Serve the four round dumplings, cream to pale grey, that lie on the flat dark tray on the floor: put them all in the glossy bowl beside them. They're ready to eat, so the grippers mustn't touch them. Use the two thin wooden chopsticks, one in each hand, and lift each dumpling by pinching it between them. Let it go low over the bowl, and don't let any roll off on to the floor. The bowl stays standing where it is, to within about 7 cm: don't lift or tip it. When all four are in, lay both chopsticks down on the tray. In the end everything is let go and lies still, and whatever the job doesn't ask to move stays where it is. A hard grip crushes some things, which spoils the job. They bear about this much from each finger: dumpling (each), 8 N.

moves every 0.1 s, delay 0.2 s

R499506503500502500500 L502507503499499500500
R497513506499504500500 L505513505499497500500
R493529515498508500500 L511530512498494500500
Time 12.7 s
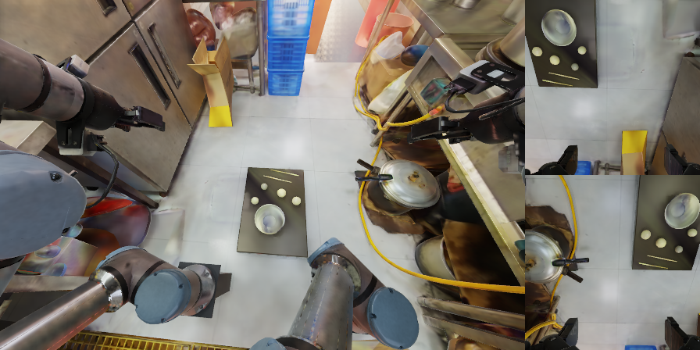C561 R591579322504589546400501508087 L420577336504587550400501506088

R490544522497512501500 L517544518496491500500
R485564532495517501500 L525564526495487500500
R481579540494522502500 L531580532493483500500
R477592547493526502500 L536593537492480500500
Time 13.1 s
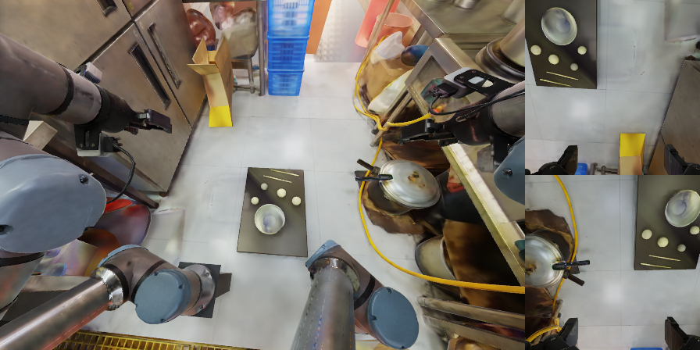C561 R590585325507589545401501514087 L422583339502587549400502502088

R475600552493528502500 L540602540492478500500
R472604555493530503500 L542606543491477499500
R471606556493531503500 L544608544491476499500
R470607557493532504500 L545608545491476498500
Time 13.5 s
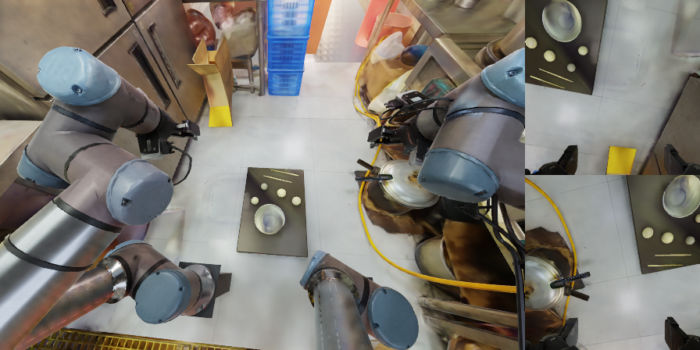C561 R586606336513592537406500533087 L431604348495590543401501486088

R469607558493533504500 L546608545491475497500
R469607559493533505500 L546608546491475497500
R469607559493534505500 L547608547491474496500
R469605561494534506500 L548608548491474496500
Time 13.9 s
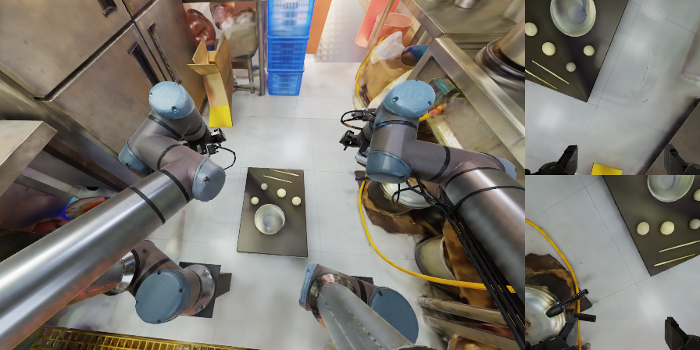C561 R579631350519594527418500557087 L442630359489593534406501466088

R468605562494534507500 L549606549491474495500
R468605562495534507500 L550606549491474495500
R468605563495535508500 L550606550491474494500
R468605563496535508500 L550606550492473494500
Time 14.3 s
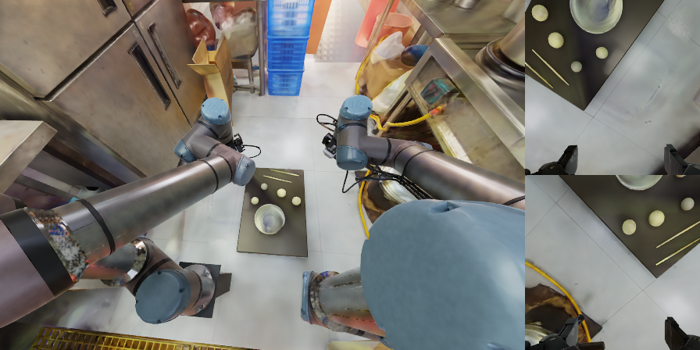C561 R572657365520597516437500578087 L453655371486596524415501447088

R468605563496535508500 L550607550492473493500
R468606562497534509500 L549607550493473493500
R469606562497534509500 L549608549493474492500
R469607561498533509500 L548608548494474492500
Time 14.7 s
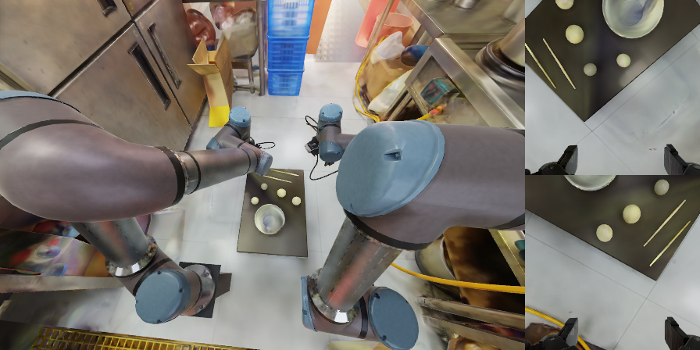C561 R564681380516598507462500593087 L465680383487598514429501429088

R470608560499533509500 L547609547494475492500
R471610557499531509500 L545611545495476492500
R472611555500530508500 L543612543495477492500
R475611549500527507500 L538613539496479493500
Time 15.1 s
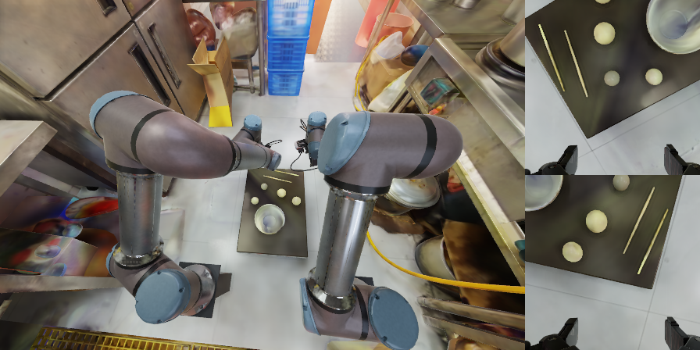C561 R557707395510599501489500599087 L477706395491599506446501416088

R477611545501525507500 L535613536496481493500
R481605536501520505500 L528606529497485495500
R485598529501517505500 L523599523498488496500
R489585520501512503500 L516586516499491497500
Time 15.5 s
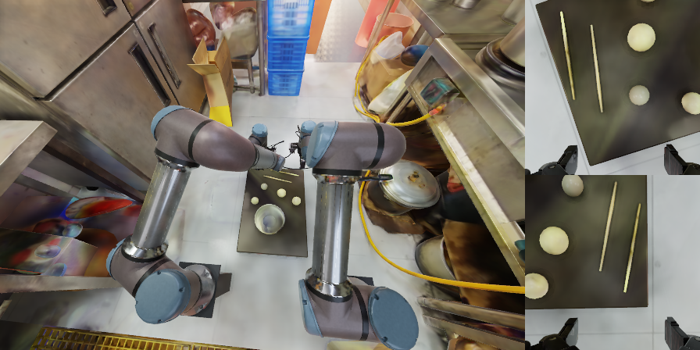C561 R551733407504600499513500599087 L487733405497600502462500407088

R492574514500508502500 L511574511499494498500
R495557508500505501500 L506558507500496499500
R496544505 L503545504
R498529503 L501529502
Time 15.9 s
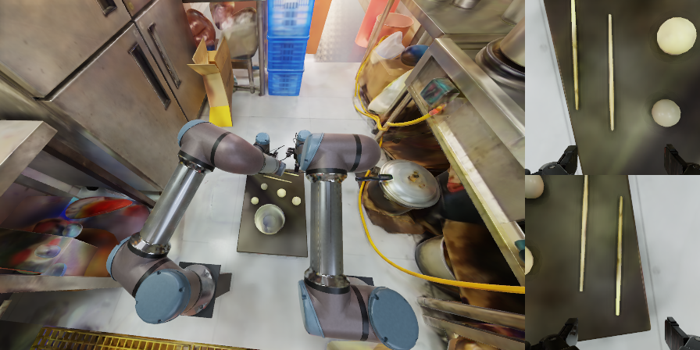C561 R548755413501600500524500597087 L492754409499600500470500405088

R498518501 L500518501
R499510501 L500510500
R499505500 L500505500
R499503500 L500503500
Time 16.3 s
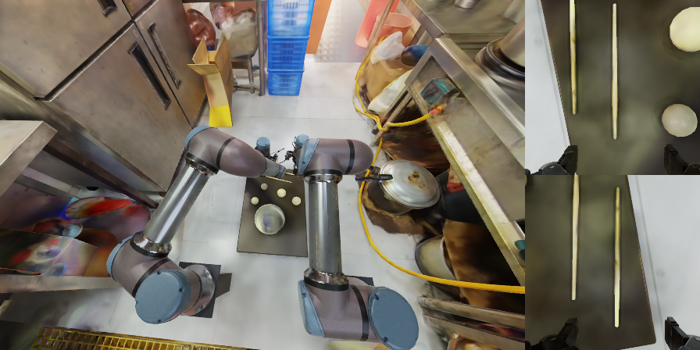C561 R547763414501600500526500597087 L492762410500600500471500404088

hold
hold
hold
hold
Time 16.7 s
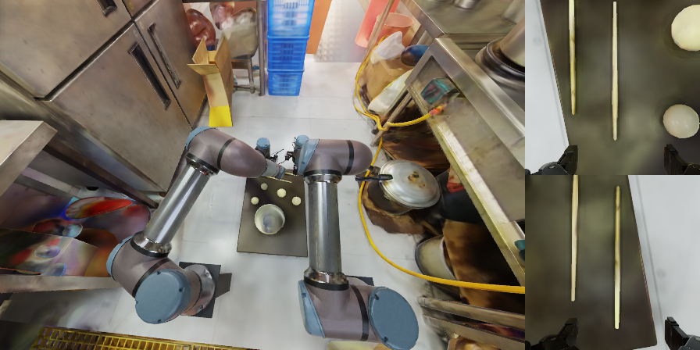C561 R547764414501600500526500597087 L492763410500600500472500404088

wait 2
R499504501500500500460
R497509501500500500460
R495521502500500500460
R493531502
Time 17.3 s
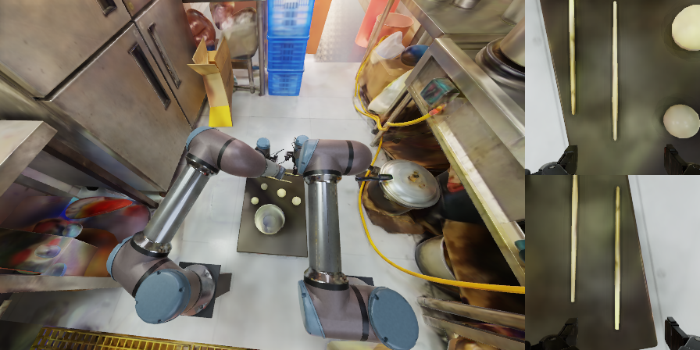C561 R547764414500600500526500597087 L492763410500600500472500404088

R493537502500500500460
R494539502500500500472
R495536501500500500485
R497532501500500500485
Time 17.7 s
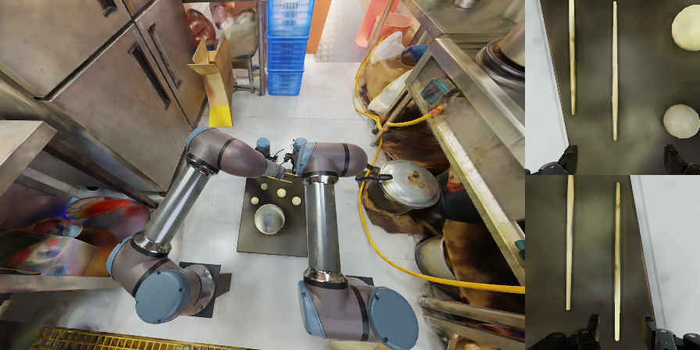C561 R545770414500600500526500597047 L492763410499600500472500404088

R498525500500500500493
R499519500
R500513500
R500508500
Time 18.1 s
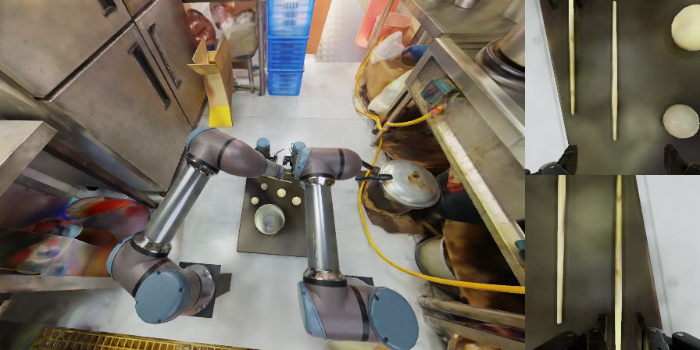C561 R544778415500600500526500597032 L492763410499600500472500404088

R500505500
R500502500
hold
hold
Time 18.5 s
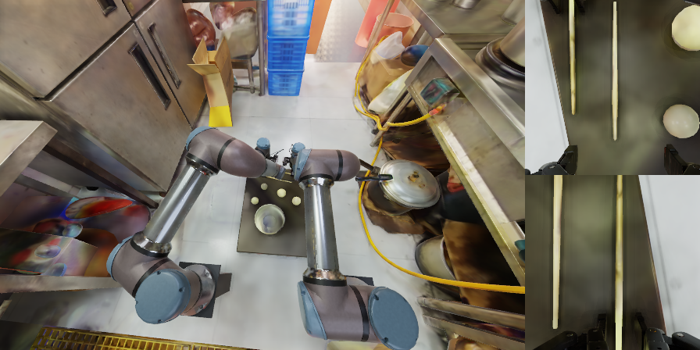C561 R544781415500600500526500597032 L492763410499600500472500404088

hold
hold
R500500500500500500468
R500500500500500500468
R500500500500500500468
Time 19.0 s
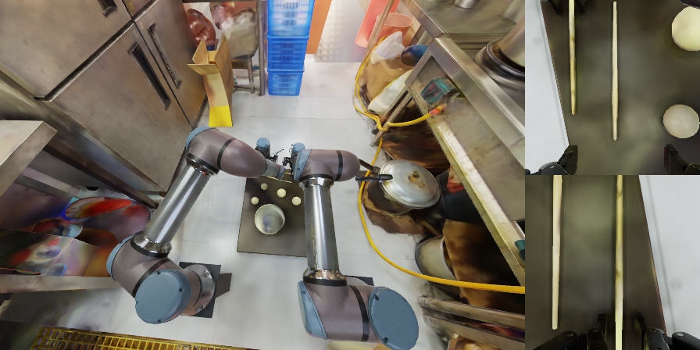C561 R544781415500600500526500597032 L492763410499600500472500404088

hold
R500500500500500500480
R500500500500500500493
R500500500500500500493
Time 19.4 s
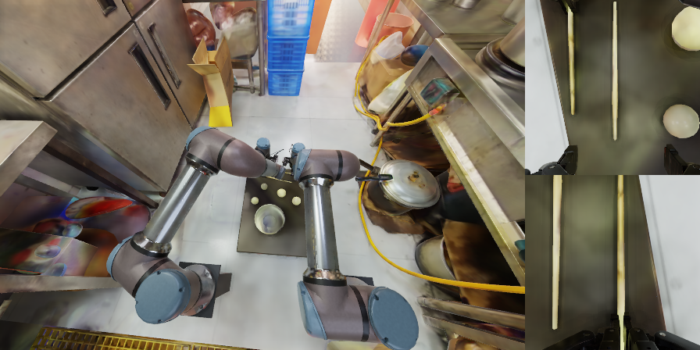C561 R544781415500600500526500597006 L492763410499600500472500404088

R500500500500500500494
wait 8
R500493500 L500493500
R500486500500499500494 L500487500
R502467498500495500494 L501471500
R503448497500491499494 L501458500
R507435492500480498494 L503454500
R510426488500471496494 L505453499
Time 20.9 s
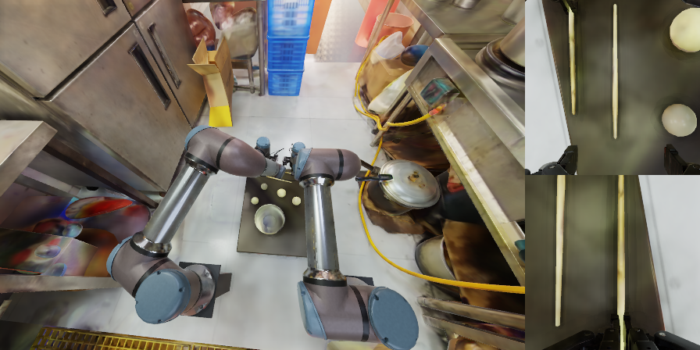C561 R544778414500600500525500597006 L492760410500600500472500404088

R513430484500464495494 L506465499499499500500
R515436482500459494494 L507476499
R515447481501457494494 L507491499
R516455481501456493494 L507502499
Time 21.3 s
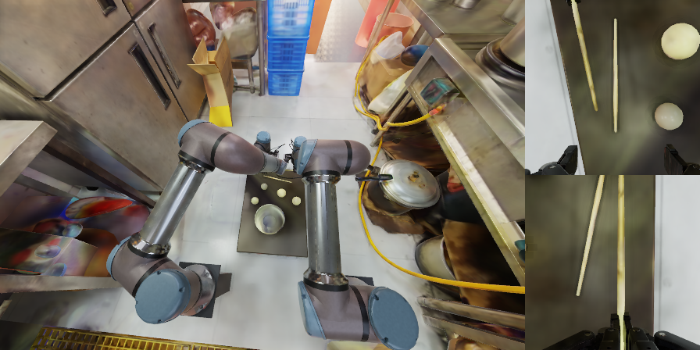C561 R546762412503600500504500600006 L493750410500600500472500404088

R516464481502456493494 L508512500
R516470481502455493494 L508520500500499499500
R515476483503458494494 L507529499
R514481484503460495494 L507533499
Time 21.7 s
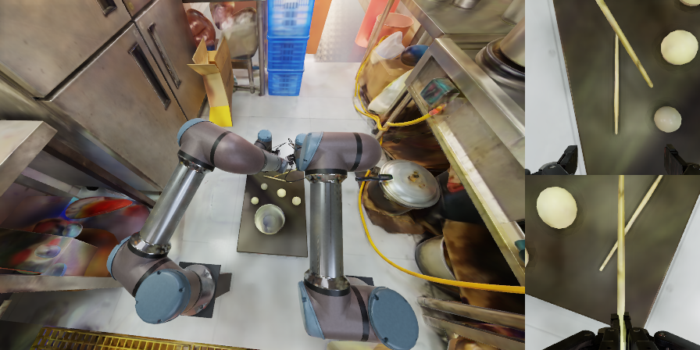C561 R550751407508600503467500595006 L495749410500600500472500404088

R512486486503466496494 L506535499
R510490488502470497494 L505535499
R508493491502478497494 L504532499
R506495494501484498494 L503528499
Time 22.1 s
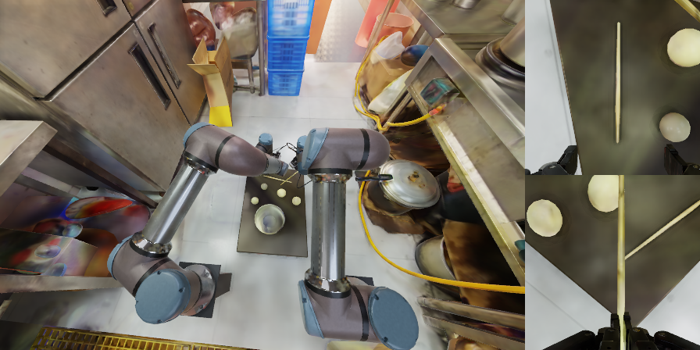C561 R553746403510599508438500578006 L497756410500600500473500404088

R504496496501490499494 L502520499
R503497498501494499494 L501514499
R502498499 L500508499
R502498500 L500505499
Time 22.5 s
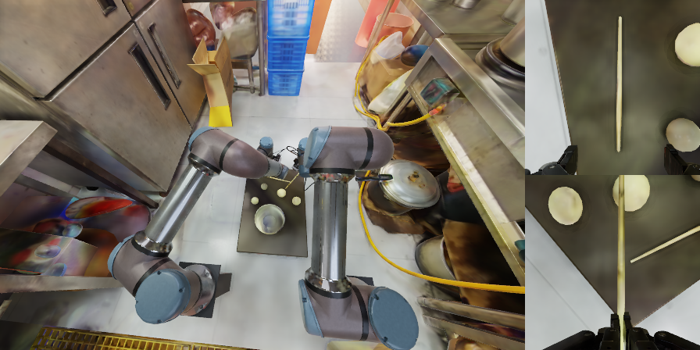C561 R554746401510599511427500568006 L497762410500600500473500404088

R501498500 L500503499
R501498501 L500502499
L500502499
hold
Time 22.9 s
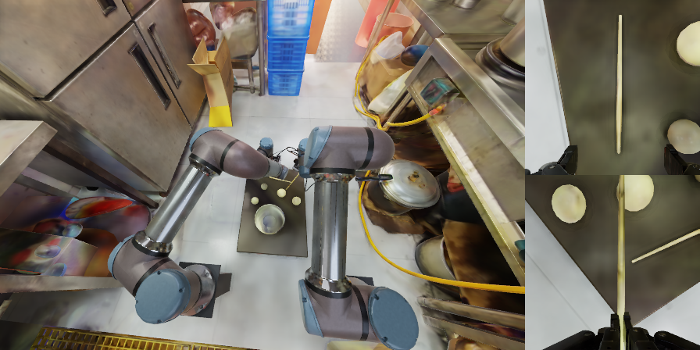C561 R554745401511599512425500566006 L497764410500600500473500404088

hold
hold
hold
hold
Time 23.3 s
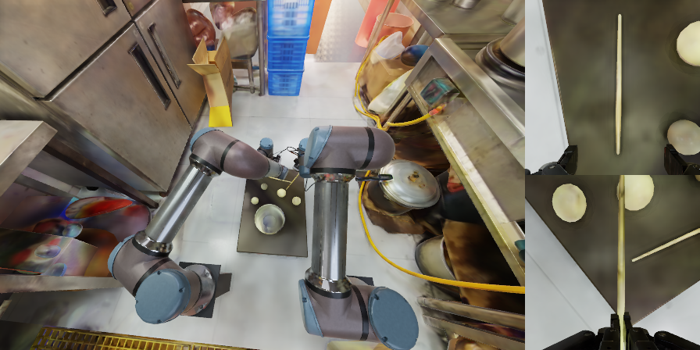C561 R555745401511599512425500566006 L497764410500600500473500404088

L502504500500500500460
L504509499500500500460
L507521498500500500460
L509531496
L508537496500500500460
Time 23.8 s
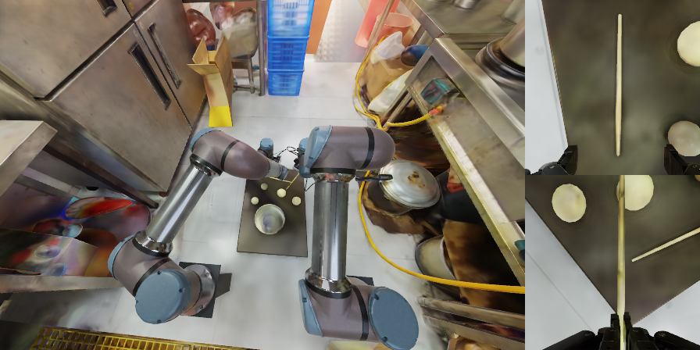C561 R555745401511599512425500566006 L498765410500600500473500404082

L507540497500500500471
L505537498500500500485
L503533499500500500485
L502526499500500500495
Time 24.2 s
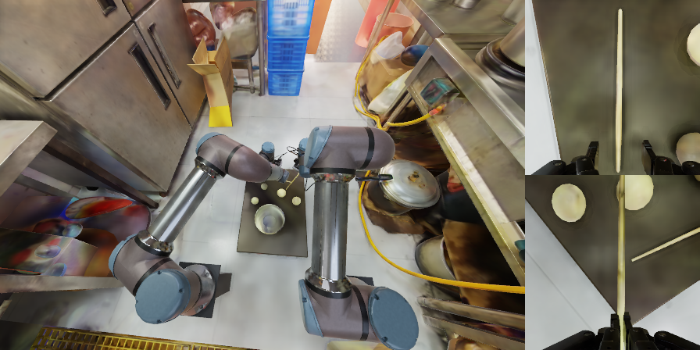C561 R555745402511599512425500566006 L500773409500600500473500404043

L501520499
L500513500
L500509500
L500505500
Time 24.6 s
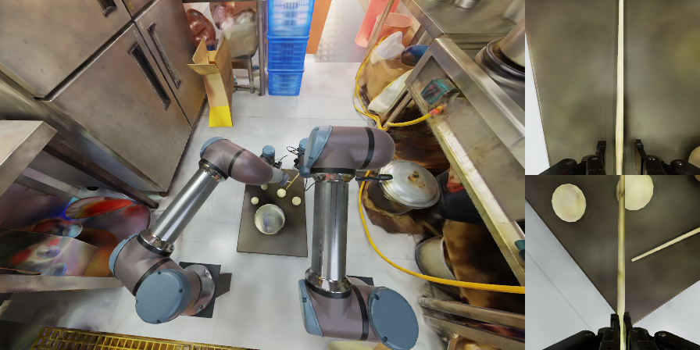C561 R555745402511599512425500566006 L500780408500600500473500404032

L500503500
hold
hold
hold
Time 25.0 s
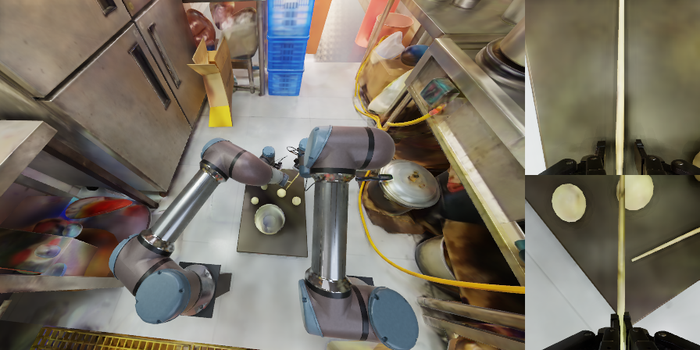C561 R555745401511599512425500566006 L500782408500600500473500404033

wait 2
L500500500500500500468
L500500500500500500468
L500499500500500500468
hold
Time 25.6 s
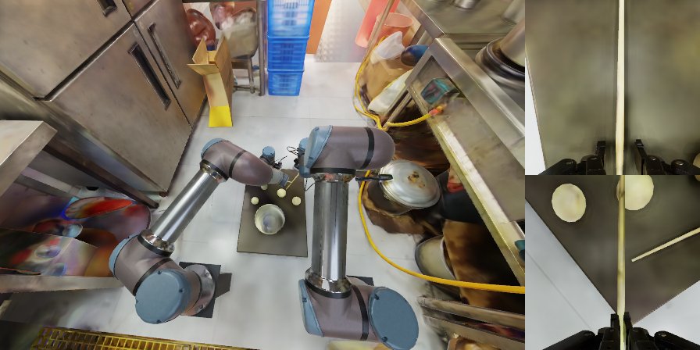C561 R555745401511599512425500566006 L500782408500600500473500404033

L500500500500500500480
L500500500500500500493
L500500500500500500493
L500500500500500500493
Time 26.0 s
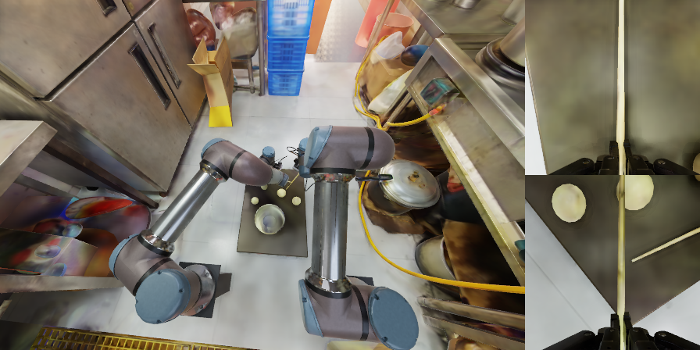C561 R555745401511599512425500566006 L500782408500600500473500404007

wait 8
R501494499 L499493500
R501488499 L499486499
R504475498500501500493 L495469494501497502493
R507463497 L491452490501494503493
R512459493502503499494 L482437477501485505493
R516458489503504499494 L475426465501478508493
R518467484505505498494 L470424452500471510493
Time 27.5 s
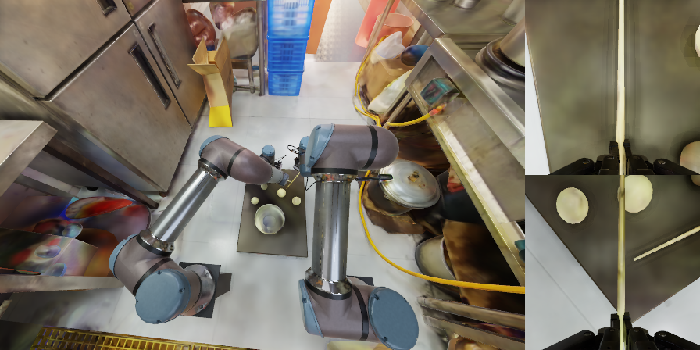C561 R555740401511599512425500567006 L499776407499600500475499403007

R519476482506505498494 L467426442499465512493
R515489480506505498493 L468434435498462513493
R512498480506506497494 L470442431497460514493
R506508480506506497494 L476452429496459514493
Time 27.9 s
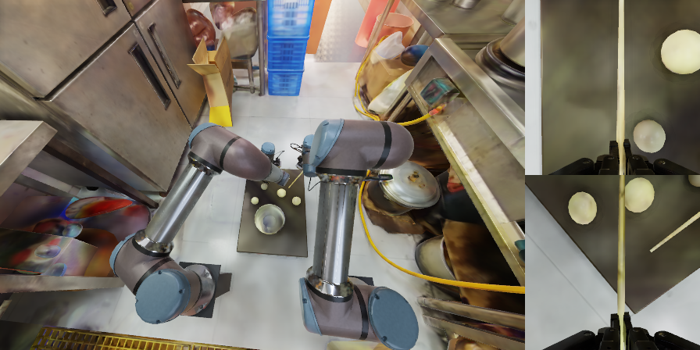C561 R559733397512598514428499569006 L493759397492600498497498400007

R502515480506506497494 L480461428495458514493
R497522481506506497494 L487471432495461512493
R492528482505505497494 L492479435494463511493
R490530485504504498494 L497488444495468509493
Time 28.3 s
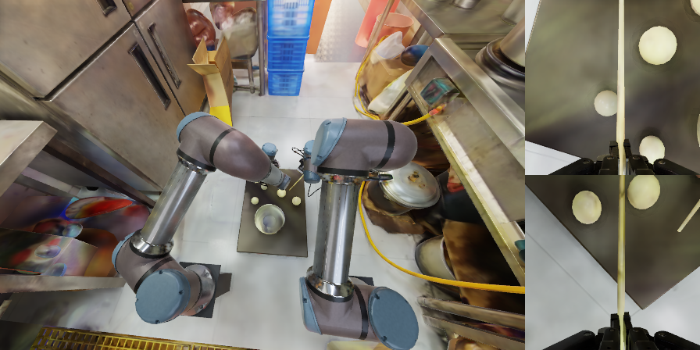C561 R561733392515597519431497572006 L487747380482598490531496405007

R488531487504504498493 L500495452495473508493
R490528490503503499494 L501501464496480506493
R491525493502502499493 L502505474497486504493
R494517495 L502505484498491502493
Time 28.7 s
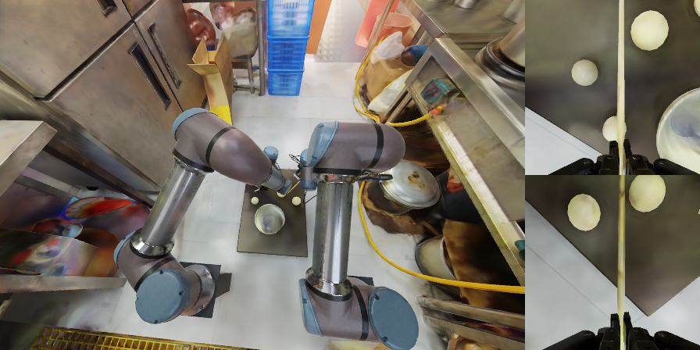C561 R559740389518596522434495575006 L485743366478596480557496418007

R497511497 L501504491499495501493
R498506500 L500503494499497501493
R500503501 L499502496
L499501498
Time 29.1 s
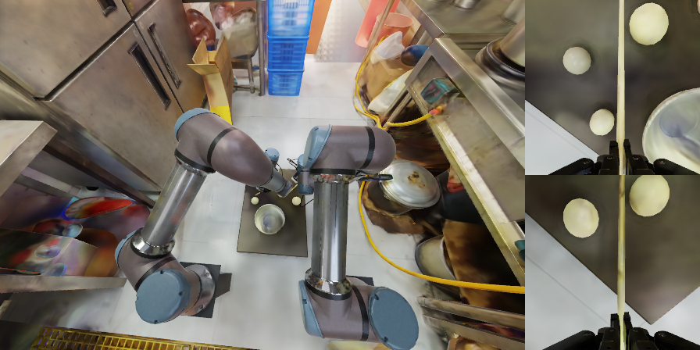C561 R557745387519596523435495576006 L486744361478595477564496423007

L499501498
hold
hold
hold
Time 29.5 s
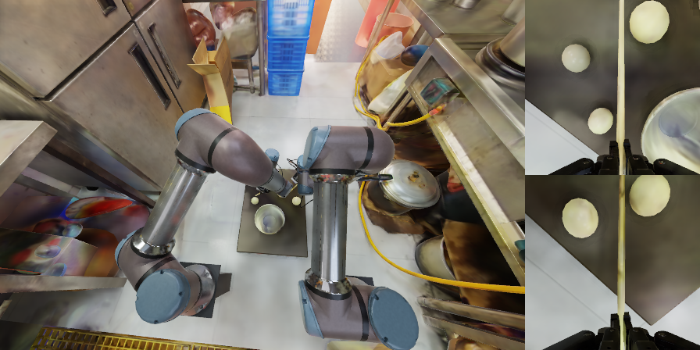C561 R557746387519596523435495576006 L486744360478595476565496424007

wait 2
R499507500 L501508500
R498515501 L501515498
R498528501 L501528498
R497539501 L502538499
R497545501 L502544499
R497547502 L503547499
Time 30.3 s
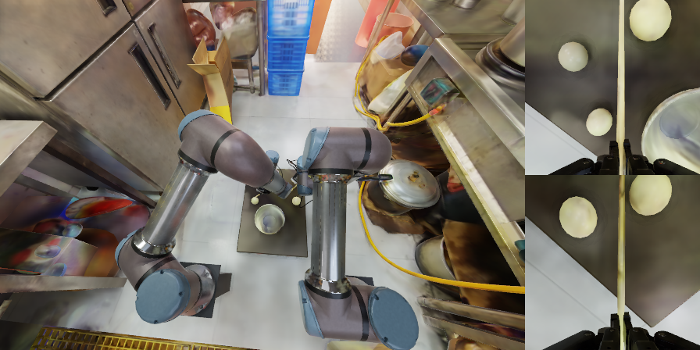C561 R557749387519595523435495576006 L486748360477594476565496424007

R497542502 L504541498
R496536503 L504535497
R494526505 L506526495
R492518508 L508518493
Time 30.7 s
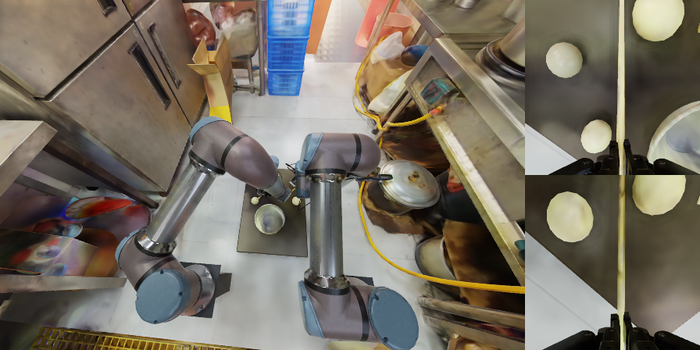C561 R556760388519595523435495576006 L486759359477594476565496424007

R491511509 L509511492
R491507509 L510506491
R493504508 L508503492
R494502506 L507501493
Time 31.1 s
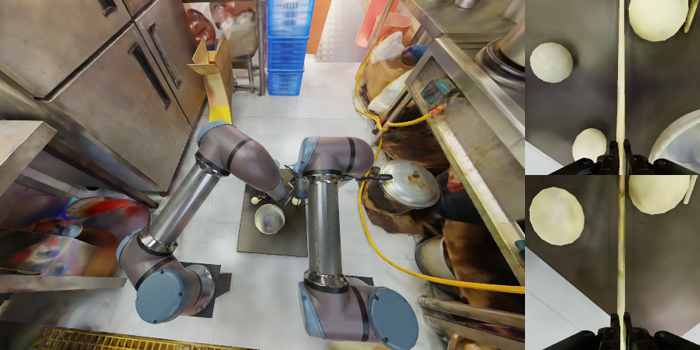C561 R555765390519595523435495576006 L488764357478594476565496424007

R496498504 L504498495
R497495502 L503495497
R498488501 L502488499
R498480501 L502480500
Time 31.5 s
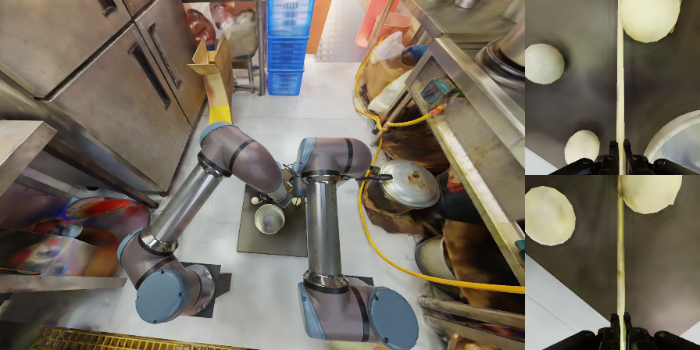C561 R553765391519595523435495576006 L489764356477594476565496424007

R499474501 L502473501
R499471501 L502470501
R499474501 L502473501
R499478500 L502477501
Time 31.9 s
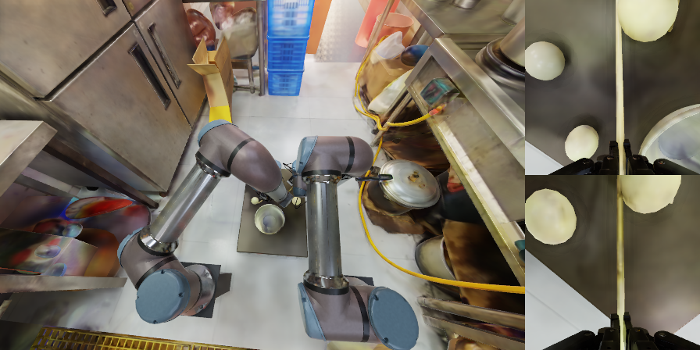C561 R553762391519595523435495576006 L489761355477594476565496424007

R499485500 L502484501
R499490500 L502490501
R499494500 L502494501
R499496500 L502496501
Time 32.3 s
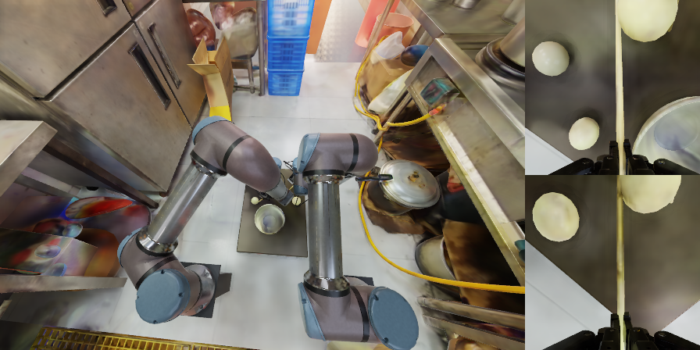C561 R553757392519595523435495576006 L489756355477594476565496424007

R499497500 L501497501
L501497501
L501498501
L501498501
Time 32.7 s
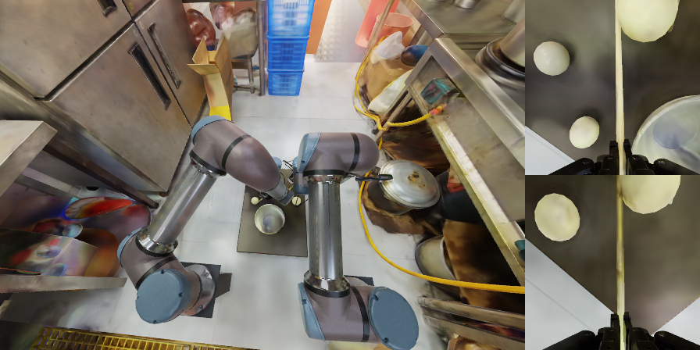C561 R553755392519595523435495576006 L489755355477594476565496424007

hold
hold
hold
hold
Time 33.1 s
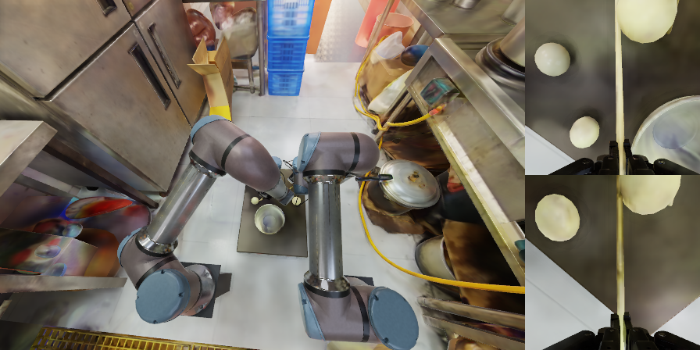C561 R553755392519595523435495576006 L490754355478594476565496424007

hold
R499496498 L499496498
R498492496 L498491496
R493482490501498500494 L495480486499498501493
R489472484502496500494 L493471477498497501493
R480465474504493501494 L490462461496493503493
R472461465505490502494 L487456448494490503493
R464462456506486503494 L485456434492487505493
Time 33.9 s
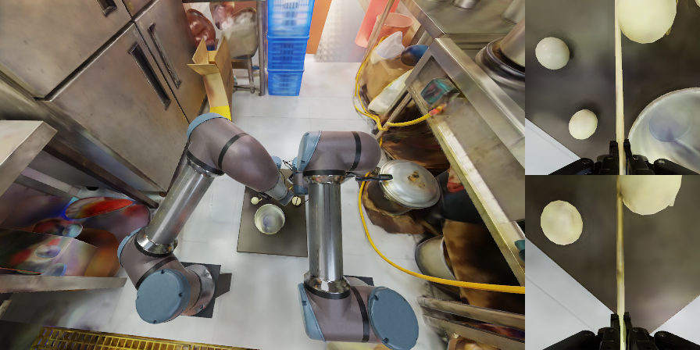C561 R551752389519595524434494575006 L489750353478594475566496425007

R458464450507483503494 L483457425490485505493
R453471445508481504494 L483463418489482506493
R450476442509479504494 L482468413488481506493
R446488439509478505494 L482478410487479506493
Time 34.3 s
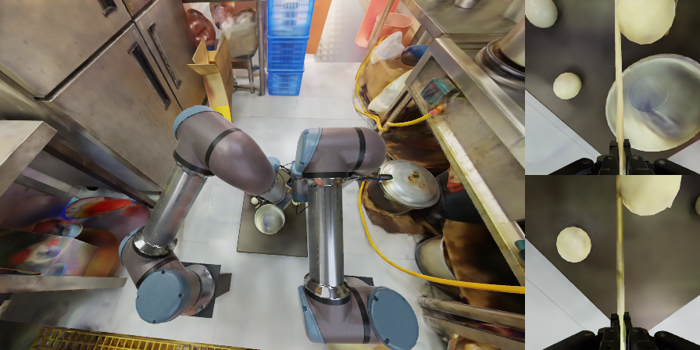C561 R543743380514595530427490567006 L485740338478592467573494432007

R444497436510477506494 L482487408486478506493
R446512439509477506494 L484503414486479505493
R449526441508478506494 L486516421487480504493
R458537452506482505494 L489529437490484503493
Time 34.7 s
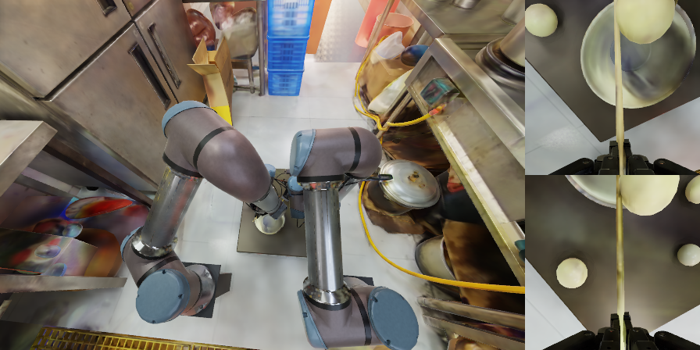C561 R531740365504592538416482552006 L481734317480586454584491446007

R467544461505486504494 L491539450492487502493
R478544473503491503494 L493541466494491502493
R485543482502494502494 L496541478496494501493
R491535489501496501494 L497534487498496501493
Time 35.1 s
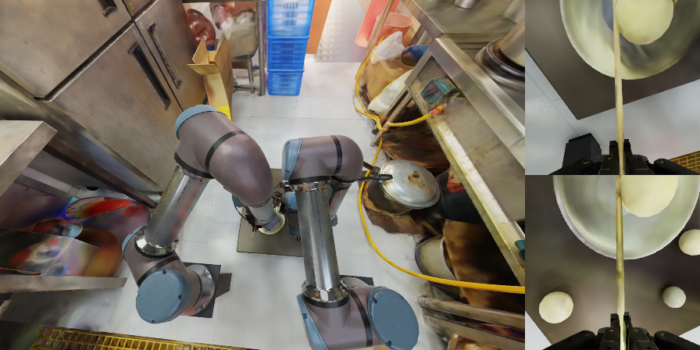C561 R520748353493590543410475537006 L478739301485581444591489460008

R495527494 L498528493
R500518495 L497519498
R504511496 L495512501
R508506495 L492507503
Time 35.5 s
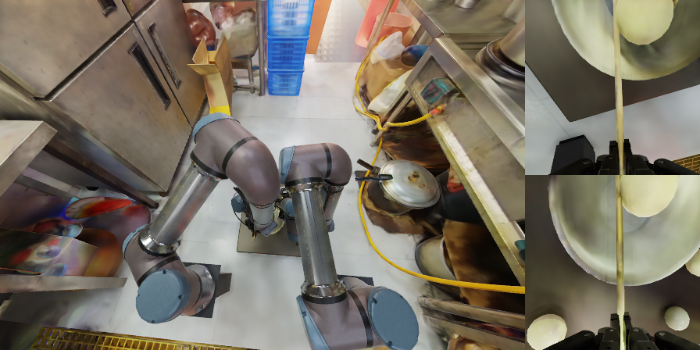C561 R517756350490589544409474533006 L477748297487580441593488464008

R511503495 L489504505
R509502495 L491502504
R507501495 L493502503
R504501497 L495502501
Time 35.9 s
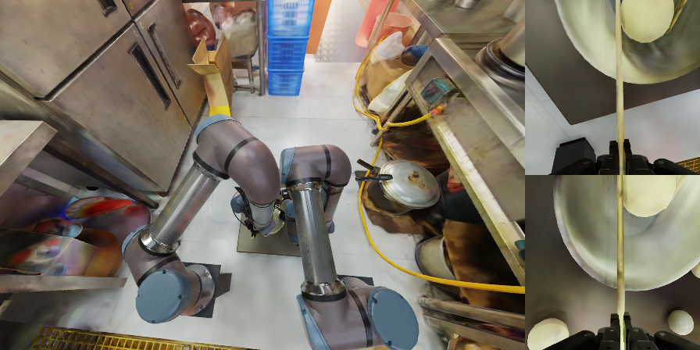C561 R518758349490589544409474532006 L476750297487580441593488464007

R503501498 L497501500
R502501498 L498501500
R502501498 L498501500
R501500498 L498501500
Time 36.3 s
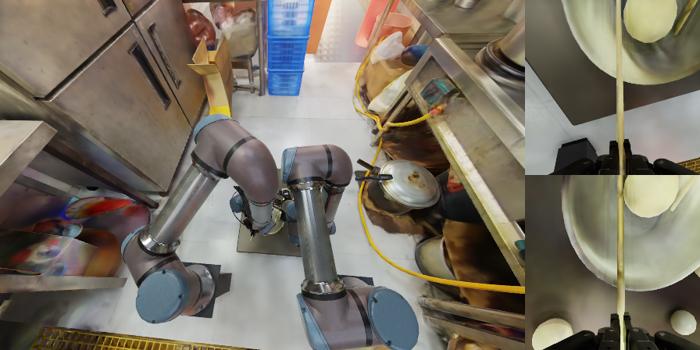C561 R520758349490589544409474532006 L475750298487580441593488464007

L498501500
hold
hold
hold
hold
